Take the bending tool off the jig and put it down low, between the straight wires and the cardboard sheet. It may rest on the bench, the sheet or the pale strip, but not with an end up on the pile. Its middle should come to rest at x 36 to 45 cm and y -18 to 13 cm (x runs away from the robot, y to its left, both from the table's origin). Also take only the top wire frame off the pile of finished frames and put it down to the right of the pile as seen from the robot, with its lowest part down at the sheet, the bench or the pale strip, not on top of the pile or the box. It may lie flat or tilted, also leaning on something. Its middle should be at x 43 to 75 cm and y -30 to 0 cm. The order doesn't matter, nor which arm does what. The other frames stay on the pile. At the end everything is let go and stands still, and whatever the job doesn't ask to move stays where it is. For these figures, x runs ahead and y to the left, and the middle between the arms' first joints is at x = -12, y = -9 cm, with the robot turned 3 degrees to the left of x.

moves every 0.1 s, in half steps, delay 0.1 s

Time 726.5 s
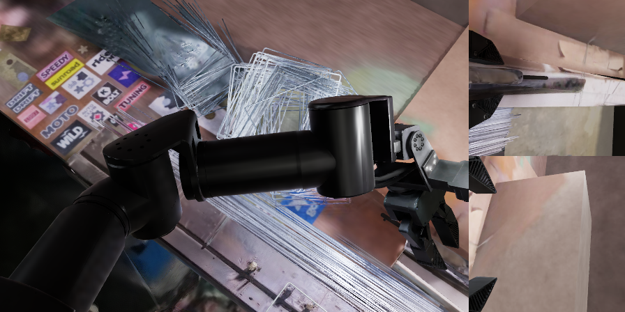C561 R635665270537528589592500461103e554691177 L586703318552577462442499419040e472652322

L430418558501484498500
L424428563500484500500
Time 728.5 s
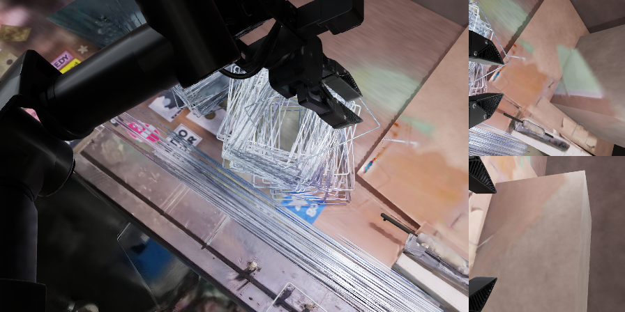C561 R635665270537528589592500461103e554691177 L547666364570571498495502400040e436642329

L453556589495452495500e482546478
L440560586495452497500e481544476
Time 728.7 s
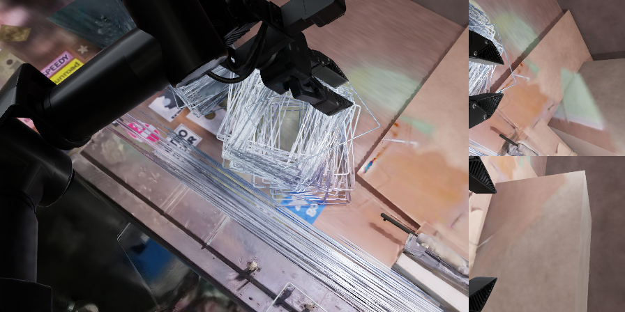C561 R635665270537528589592500461103e554691177 L545669371572569507508502400040e435645328

L432562573496458501500e481542476
L434558556495464503500e484534479
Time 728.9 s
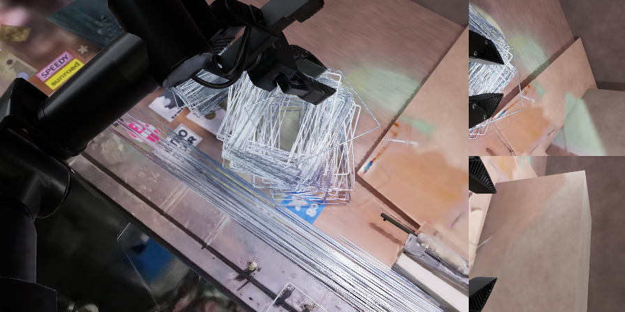C561 R635665270537528589592500461103e554691177 L537676383569569522529501404040e433650326

L446548539495472503500e487526483
L465530524496484501500e491516490
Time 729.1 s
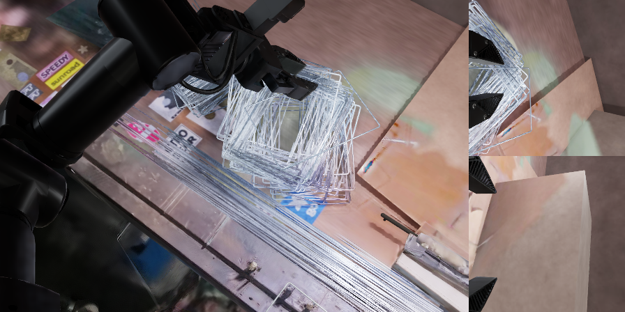C561 R635665270537528589592500461103e554691177 L531681389565570529540501409040e432653324

L486514508498494501500e495508495
L496504501
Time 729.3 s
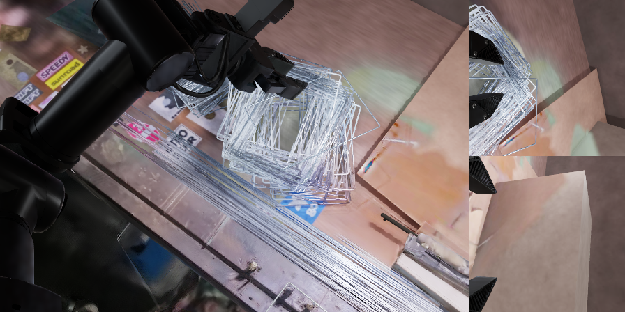C561 R635665270537528589592500461103e554691177 L528683391563571531544500410040e431654323

hold
hold
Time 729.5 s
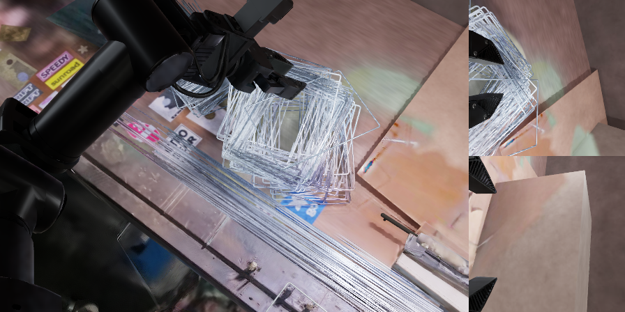C561 R635665270537528589592500461103e554691177 L528684391563571532545500411040e431654323

hold
L500502500500500500477
L502506499500500500477
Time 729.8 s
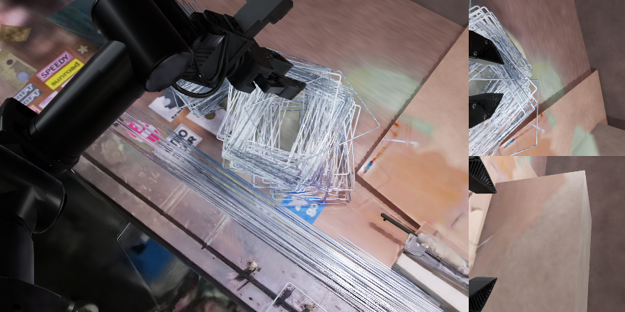C561 R635665270537528589592500461103e554691177 L528684391563571531545500411038e431654323

L502508499500500500482
L500510500500500500493
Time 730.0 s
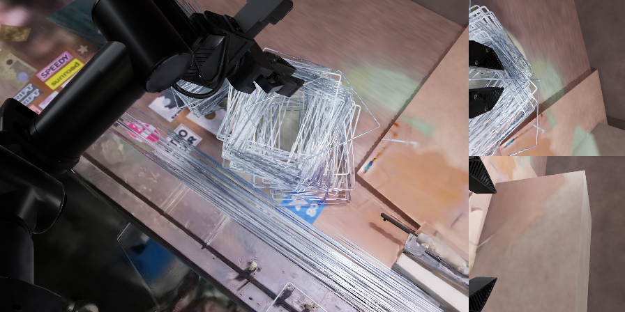C561 R635665270537528589592500461103e554691177 L528684391563571531545500411021e431655323

L500510500e486490502
L500510500e486488504
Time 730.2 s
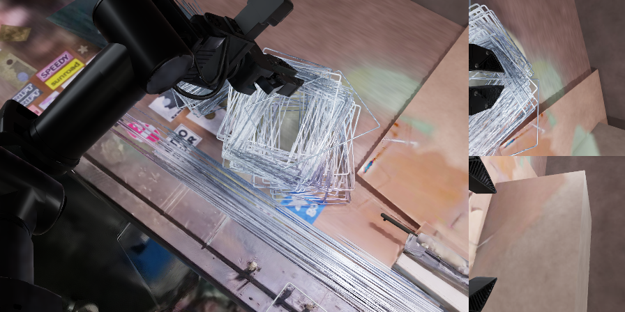C561 R635665270537528589592500461103e554691177 L529685390564570531545499411017e430655322

L493508506
L497506503
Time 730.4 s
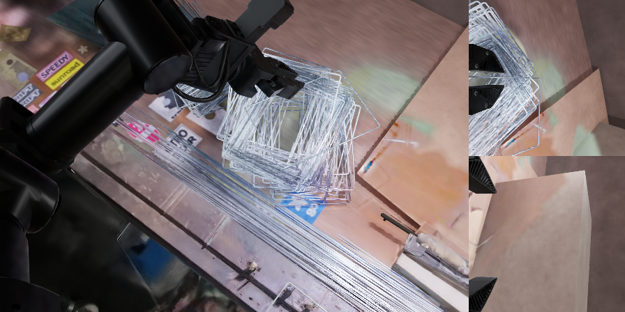C561 R635665270537528589592500461103e554691177 L529686390564571531545499411017e429654323

L501508502
L500512500
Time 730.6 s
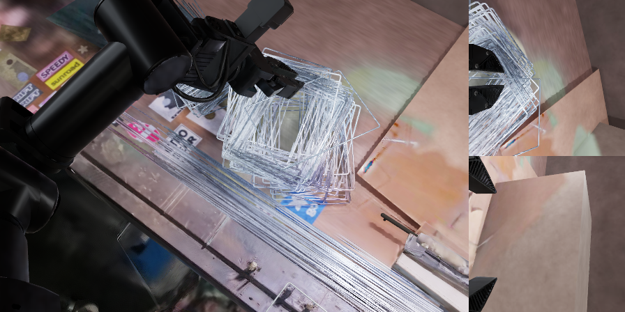C561 R635665270537528589592500461103e554691177 L528686390564571531545500411017e429654323

L498512501e490492501
L500510500e488490503
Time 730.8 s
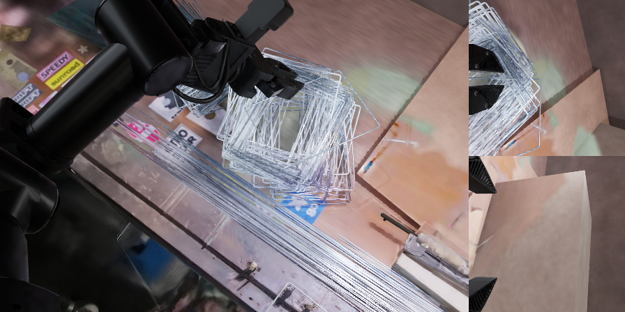C561 R635665270537528589592500461103e554691177 L529687390564570531545499411017e429654323

L495506505
L497500505
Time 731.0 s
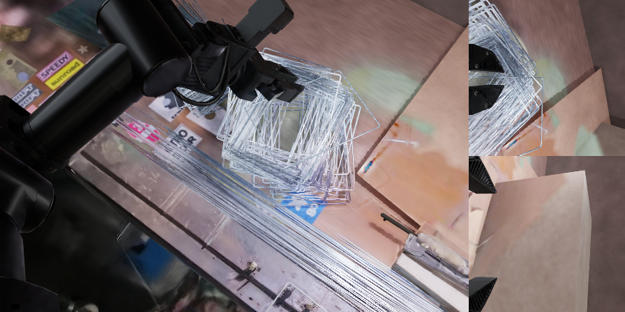C561 R635665270537528589592500461103e554691177 L529688390564571531545499411017e428653323

hold
hold
